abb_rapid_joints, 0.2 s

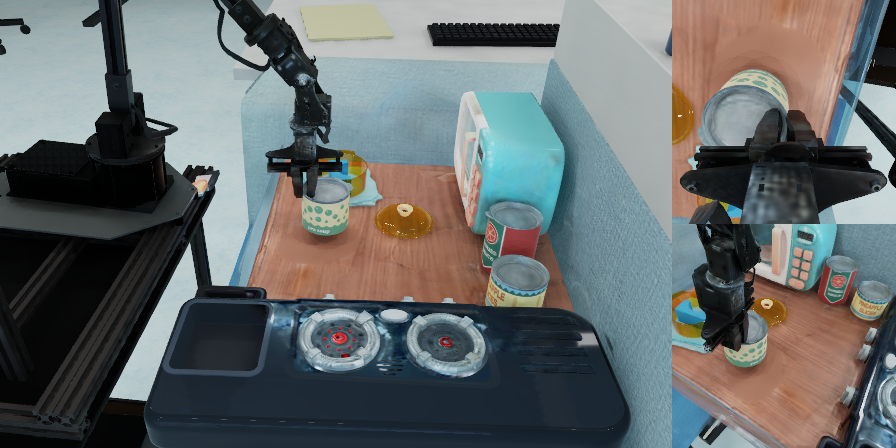R joints 9 2 46 4 41 -96, 226 37 79, -2 0 -100, -98 -18 2, 8. Camera 359 -663 520, -10 81 -58, 99 13 0
MoveAbsJ [8.5,1.7,45.9,3.8,40.8,-95.5], vmax, fine, tool0;
g_MoveTo 8.0;

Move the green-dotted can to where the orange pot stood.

MoveAbsJ [9.0,1.9,47.2,3.9,38.7,-95.3], vmax, fine, tool0;
g_MoveTo 0.0;
